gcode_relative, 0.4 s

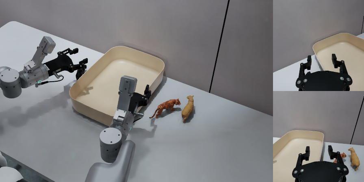R 558 -163 164, 97 25 -6, 25 -97 0, 49. L 590 104 162, 95 -32 -6, -33 -93 -16, 54. Camera -129 -573 931, 61 37 -70, 52 -86 0

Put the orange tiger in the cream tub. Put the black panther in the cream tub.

T1 G91 G1 X7.9 Y-10.9 Z-15.0 A1.3 B12.1 C-7.6 S47.6
T2 G91 G1 X2.4 Y9.7 Z-14.3 A-2.9 B12.3 C9.1 S52.4
